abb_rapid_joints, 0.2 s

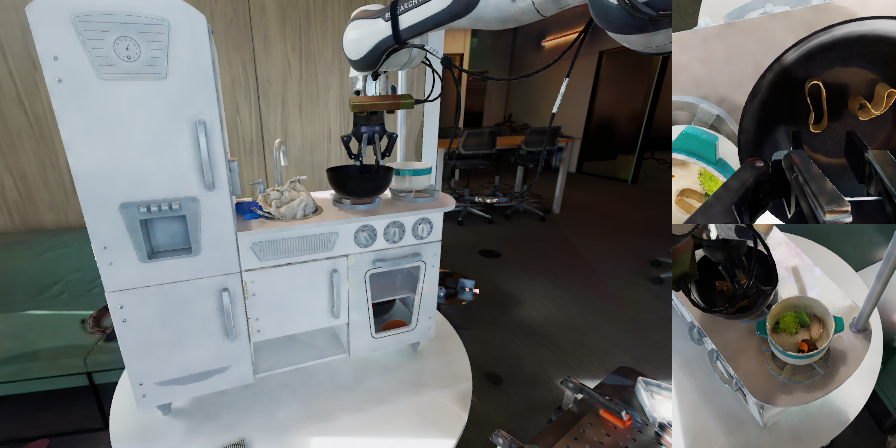R joints -4 20 13 -80 -8 102 32, 672 70 320, 4 -4 -100, 39 92 -2, 37. Camera -5 536 453, 83 -45 -31, -48 -87 -3
MoveAbsJ [-3.7,19.6,13.3,-80.4,-7.8,102.0,32.1], vmax, fine, tool0;
g_MoveTo 36.8;

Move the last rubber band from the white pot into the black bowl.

MoveAbsJ [-3.7,21.2,13.9,-72.5,-12.0,94.8,17.9], vmax, fine, tool0;
g_MoveTo 36.6;
